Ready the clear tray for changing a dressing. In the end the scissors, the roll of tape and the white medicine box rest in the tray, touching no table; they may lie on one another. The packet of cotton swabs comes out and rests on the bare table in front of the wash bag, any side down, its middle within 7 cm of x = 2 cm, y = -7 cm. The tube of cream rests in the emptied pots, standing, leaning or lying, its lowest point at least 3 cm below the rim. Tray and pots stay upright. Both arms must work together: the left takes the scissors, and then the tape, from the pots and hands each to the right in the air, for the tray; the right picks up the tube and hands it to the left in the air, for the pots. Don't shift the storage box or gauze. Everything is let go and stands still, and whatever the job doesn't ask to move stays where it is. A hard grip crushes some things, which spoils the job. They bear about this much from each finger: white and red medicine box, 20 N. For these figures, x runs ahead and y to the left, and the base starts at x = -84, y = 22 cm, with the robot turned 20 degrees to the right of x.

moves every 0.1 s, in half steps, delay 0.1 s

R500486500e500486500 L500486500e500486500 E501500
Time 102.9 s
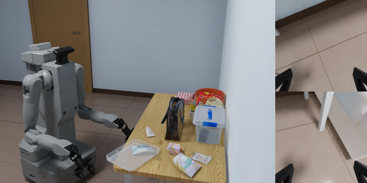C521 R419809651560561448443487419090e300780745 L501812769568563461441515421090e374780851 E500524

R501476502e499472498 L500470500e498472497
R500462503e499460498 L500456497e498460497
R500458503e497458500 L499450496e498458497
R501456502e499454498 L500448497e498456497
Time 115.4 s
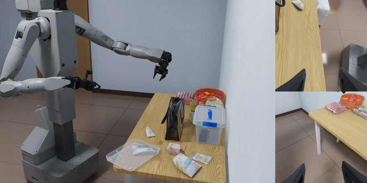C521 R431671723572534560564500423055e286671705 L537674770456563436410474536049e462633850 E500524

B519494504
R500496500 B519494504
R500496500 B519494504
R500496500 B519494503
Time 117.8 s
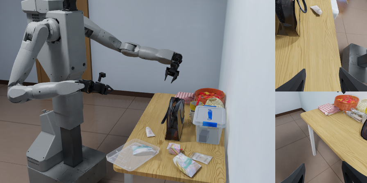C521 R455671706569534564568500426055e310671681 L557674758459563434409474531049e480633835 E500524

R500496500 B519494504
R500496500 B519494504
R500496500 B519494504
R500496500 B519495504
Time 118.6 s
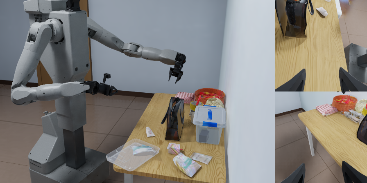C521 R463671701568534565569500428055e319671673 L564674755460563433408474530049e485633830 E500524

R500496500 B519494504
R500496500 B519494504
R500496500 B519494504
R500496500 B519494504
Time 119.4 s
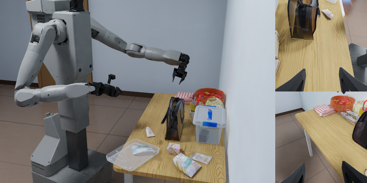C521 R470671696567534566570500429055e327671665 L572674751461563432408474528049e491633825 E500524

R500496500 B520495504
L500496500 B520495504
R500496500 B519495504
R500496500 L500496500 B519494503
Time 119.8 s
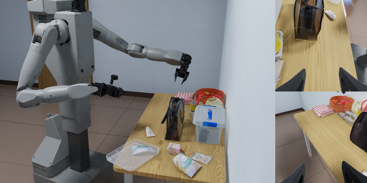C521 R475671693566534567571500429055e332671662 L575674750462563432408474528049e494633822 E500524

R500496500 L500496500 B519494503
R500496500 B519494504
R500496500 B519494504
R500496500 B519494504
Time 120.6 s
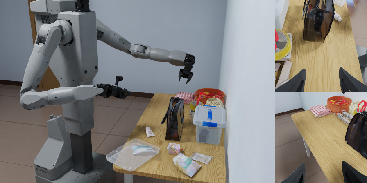C521 R483671688565534568572500431055e340671654 L582674746463563431407474526049e500633818 E500524

R500496500 L500496500 B520494504
R500496500 L500496500 B519494504
R500496500 L500496500 B519494503
R500496500 L500496500 B519494504
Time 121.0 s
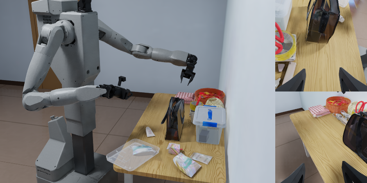C521 R487671685565534568573500431055e345671650 L586674744464563431407474525049e503633815 E500524

R500496500 L501496502 B519495504
R500496500 L500496500 B519495504
R500496500 L500496500 B519495504
R500496500 L500496500 B519494504
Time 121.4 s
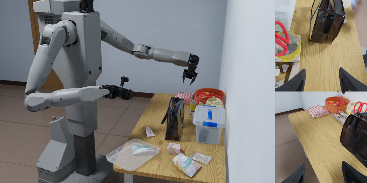C521 R491671683564534569573500432055e349671647 L590674743464563431407474525049e506633813 E500524

R500496500 L500496500 B519494504
R500496500 L500496500 B519494503
R500496500 L500496500 B519494504
R500496500 L500494500 B520494504
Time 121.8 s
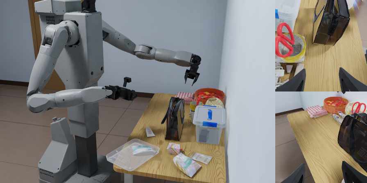C521 R495671681564534569574500432055e354671643 L593674741465563431406474524049e510633811 E500524

R500496500 L500496500 B520494504
R500496500 B520494504
R500496500 L500496500 B519494504
R500496500 L500494500 B519494504
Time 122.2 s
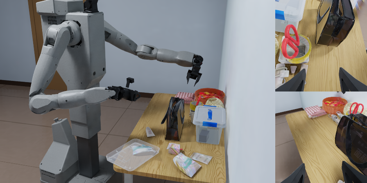C521 R500671678563534570574500433055e358671640 L597674740465563430406474523049e513633808 E500524

R500496500 L500496500 B519494503
R500496500 L500496500 B519494504
R500496500 L500496500 B519494504
R500496500 L500496500 B519494504
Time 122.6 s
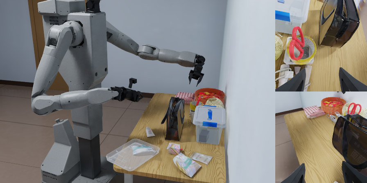C521 R504671676562534570575500434055e363671636 L601674738466563430406474522049e516633806 E500524

R500496500 L500496500 B519494504
R500496500 L500496500 B519494504
R500496500 L500496500 B519494503
R500496500 L500496500 B519494503
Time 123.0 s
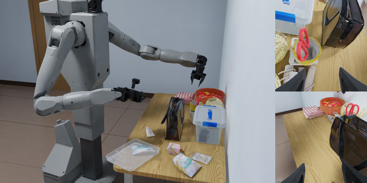C521 R508671674562534571575500434055e367671633 L605674736466563430406474521049e519633804 E500524

R500496500 L501496502 B515496502
R500496500 L500496500 B510497502
R500496500 L500496500 B505498501
R500496500 L500496500
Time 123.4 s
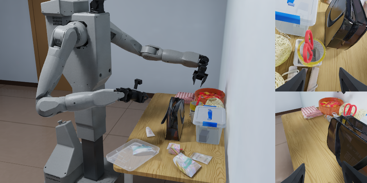C521 R511671672561534571576500435055e370671631 L607674735467563430406474521049e521633802 E500524

R500496500 L500496500
R500496500 L500496500
R500496500 E501664
R500496500 L500496500 E501664
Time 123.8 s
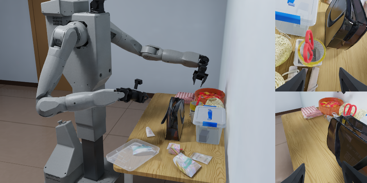C521 R511671672561534571576500435055e370671630 L607674735467563430406474521049e521633802 E500533

R500496500 L500496500 E501620
R500496500 L500496500 E500546
R500496500 L500496500 E500507
R500496500 L500496500
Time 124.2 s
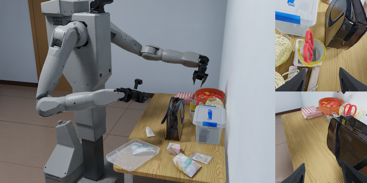C521 R511671672561534571576500435055e370671630 L607674735467563430406474521049e521633802 E500557

R500496500 L500496500
R500496500 L508512483499502498500
R500496500 L515530467500504496500
R500496500 L514552443500506496500
R500496500 L512554424498508495500
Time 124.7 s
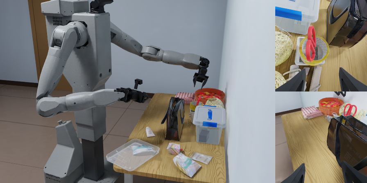C521 R511671672561534571576500435055e370671630 L609682733467564431406475523049e523633796 E500557

R500496500 L498548424498506496500e514496439
R500496500 L486542431e503502463
R500496500 L483528448
R500496500 L486526465
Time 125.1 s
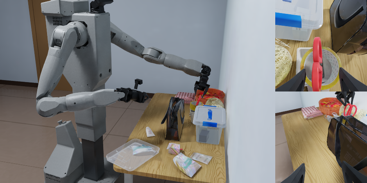C521 R511671672561534571576500435055e370671630 L607690718466564431406478526049e524634786 E500557

R500496500 L488520479
R500496500 L491512489
R500496500 L495506498500500500460
R500496500 L498500496500500500460
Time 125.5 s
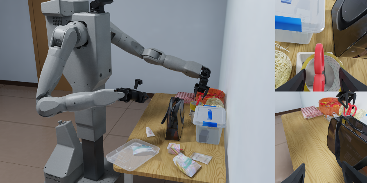C521 R511671672561534571576500435055e370671630 L607692716466564431406478525035e524635785 E500557

R500496500 L499500498500500500466
R500496500 L499498498500500500486
R500496500 L499500498500500500494
R500496500 L499500498500500500494
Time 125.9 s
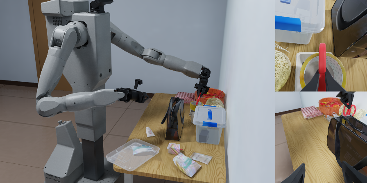C521 R511671672561534571576500435055e370671630 L606692716466564431406478526006e524636785 E500557

R500496500 L500500500500500500494
R500496500 L500472500
R500496500 L500446500
R500496500 L500404500e507472554
R500496500 L502376508e511460563
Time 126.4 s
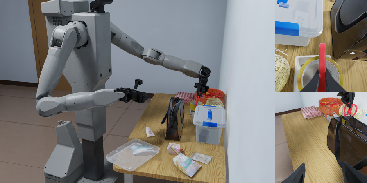C521 R511671672561534571576500435055e370671630 L604688713465564431406477526006e524634788 E500557

R500496500 L509358516
R500496500 L514350511
R500496500 L496358502497496499494
R500496500 L479366497498492501494
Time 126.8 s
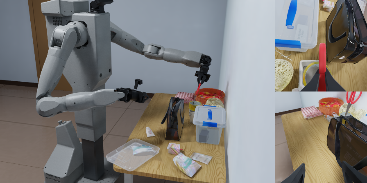C521 R511671672561534571576500435055e370671630 L605659714467564430406477524006e525628801 E500557

R500496500 L449384490498482505494e482476585
R500496500 L429402489498472510494e465488597
R500496500 L406420492500468515494
R500496500 L399434491500468515494
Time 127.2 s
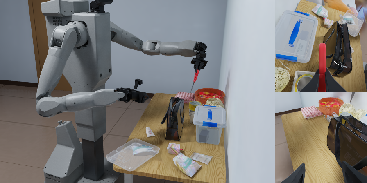C521 R511671672561534571576500435055e370671630 L595640710478561424404473506006e521627812 E500557

R500496500 L393442483500468515494
R500496500 L386446477500466515494
R500496500 L377464472499462518494e464428613
R500496500 L367474479503456521494e463416620
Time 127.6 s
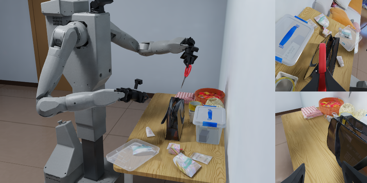C521 R511671672561534571576500435055e370671630 L579635704487559420407465489006e513628824 E500557

R500496500 L365480484502448519494e450440608
L343504479502444523494e441462597
R500496500 L320550472504442529494e433480585
R500496500 L307592472504438533494e427500575
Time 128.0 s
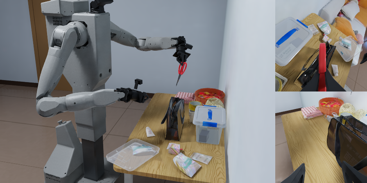C521 R511671672561534571576500435055e370671630 L571630702504556417411464472006e509623834 E500557

R500496500 L301618470505438535494e424516561
R500496500 L301632472506436537494e422536546
R500496500 L306642479506438537494e419556530
R500496500 L312646478503440536494e417576511
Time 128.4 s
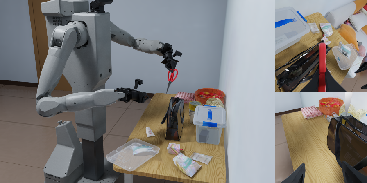C521 R511671672561534571576500435055e370671630 L552643696519556420424456451006e501628839 E500557

R500496500 L338624482503452531494e425576499
R500496500 L364598481499462527494e434572490
R500496500 L407552485498480519494e456546491
R500496500 L456512489497498508494
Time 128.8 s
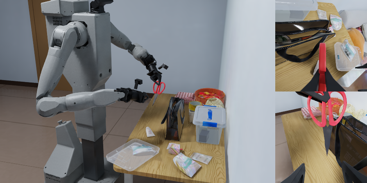C521 R511671672561534571576500435055e370671630 L528664694529562427446447434006e492637840 E500557

R500496500 L498484496
R500496500 L513478500
R500496500 L502488499
L500490500
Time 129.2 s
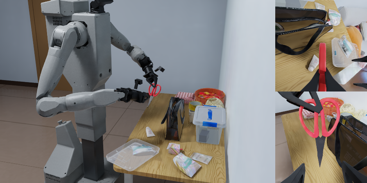C521 R511671672561534571576500435055e370671630 L528663693529561427446447435006e489639839 E500557

R500496500 L500490500
R500496500 L500492500
R500496500 L502492499
R500496500 L502492499
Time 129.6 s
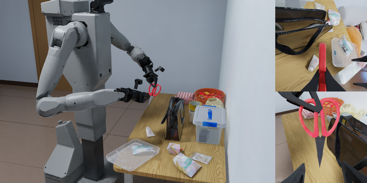C521 R511671672561534571576500435055e370671630 L528663693529561426445447435006e490639839 E500557

R500496500 L502494499
R500496500 L500496500
R500496500 L500496500
R500496500
hold
L500496500
R500496500 L500496500
R500496500 L500496500
R500496500 L500496500
L500496500
R500496500 L500496500
R509506511499500498500 L500496500
R520516524 L500496500
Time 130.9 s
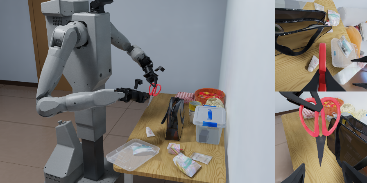C521 R511671672561534571576500435055e371671631 L529662693529561426445447435006e490639839 E500557

R531524539500498496500 L500496500
R538522544 L500496500
R530514532 L500496500
R527506525 L500496500
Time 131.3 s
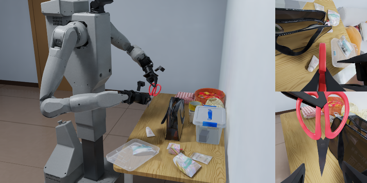C521 R516677680561534572577499436055e375673634 L529662693529561426445447435006e490639839 E500557

R523506522498500496500
R523506521 L500496500
R519502522 L500496500
R513500514 L500496500
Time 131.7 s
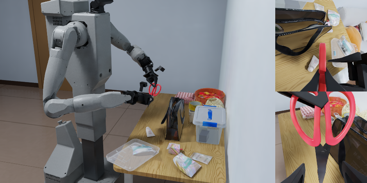C521 R520679684561534572577498436055e379675637 L529662693529561426445447435006e490639839 E500557

R513498509 L500496500
R512498512
R513500514
R511500515 L500496500
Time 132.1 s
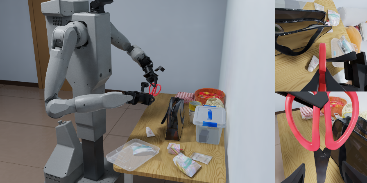C521 R522680686561533572577498436055e381675638 L529662693529561426445447435006e490639839 E500557

R512500512 L500496500
R509498509 L500496500
R505494506502500499460 L500496500
R503494503500500500460 L500496500
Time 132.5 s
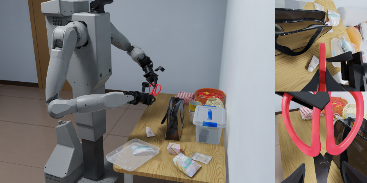C521 R523681687561533572577498436041e382676639 L529662693529561426445447435006e490639839 E500557

R503496501500500500460 L500496500
R503496501500500500479
R503494501500500500479
R503496501500500500479
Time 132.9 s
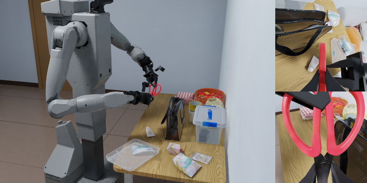C521 R523681687561533572577498436022e382676639 L529662693529561426445447435006e490639839 E500557

R501496502
R501496502
R500496500
R500496500
R500494500
R500496500
R500496500
R500496500
R500496500
R501496502 L500496500
R500496500
R500496500
R500496500 L499496498
R500496500 L498496501500500500530
R500496500 L499494503500498500530
R500494500 L499494503500500500523
R500496500 L499494503500500500505
R500496500 L491478524
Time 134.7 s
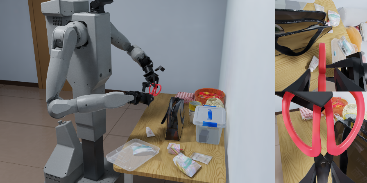C521 R523681687561533572577498436022e383676639 L529662693529561426445447435035e490637841 E500557

R500496500 L482462543
R489502476494494501490 L500456562507508497500
R481510454487488501490 L518472573516518497500
R467520418477482504490 L554498555523524494500
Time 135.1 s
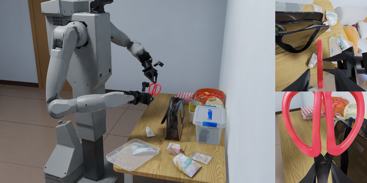C521 R520682684556537574581496441022e382673632 L528656704522565427439451438036e492628847 E500557

R463526389469478505490 L580516531526528490500
R461524380468476506490 L595522510524528489500
R463524379467476504490 L586520501522530490500
R461524384468476506490 L584520501522530490500
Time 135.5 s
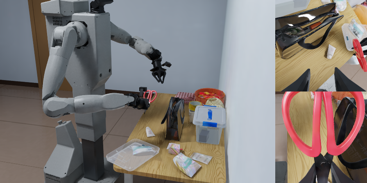C521 R513688663541554573590488458022e382664616 L544662709511576436423466446036e498623845 E500557

R459524385468476506490 L587520502523528492500e558484454
R459524385469476505490 L588520504523528492500e577444461
R459524385469476505490 L592520504526534490500e596404459
R459524385468476506490 L615524512532540488500e610382448
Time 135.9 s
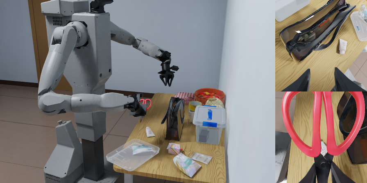C521 R505693645528568567596485475022e382655604 L551666708505580440417471453036e505622839 E500557

R458522387468474508490 L641532520539548484500e623368431
R459522385470474507490 L663538525545556482500e632362414
R461520384469476505490 L681546532553562481500e638356393
R459522385469476505490 L702552538560570477500e645352375
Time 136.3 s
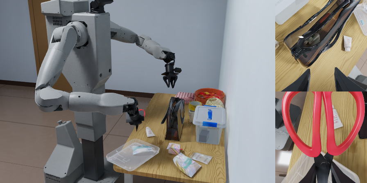C521 R496700621512584553599486500022e381645594 L559670707502584445411476461036e512616835 E500557

R458522387470476507490 L719554541566576477500e649352353
R458520387470476507490 L735558547572582474500e649354336
R458520387469476505490 L750558558578586473500e647360317
R458518387470476507490 L764558565583592471500e643370301
